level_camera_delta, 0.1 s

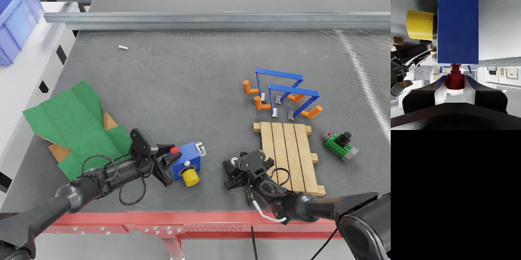R 122 701 369, -43 43 79, -88 0 -48, 46. L -64 620 355, 75 35 56, -61 1 80, 26. Camera 746, 0 82 57, 100 1 0

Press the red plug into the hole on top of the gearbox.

R496472491491507497508 L500500500500500500474
